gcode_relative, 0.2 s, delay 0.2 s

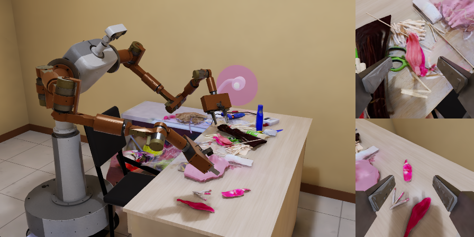R 774 -445 161, 58 45 -68, 57 -82 -6, 52. L 657 174 119, 39 -41 -82, -70 -72 3, 61. Camera 1074 -1681 824, -32 88 -34, 94 34 0

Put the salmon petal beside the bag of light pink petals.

T1 G91 G1 X0.0 Y0.0 Z0.0 A0.0 B0.0 C0.0 S51.9
T2 G91 G1 X6.2 Y-5.0 Z-20.7 A0.0 B0.0 C-0.3 S62.2
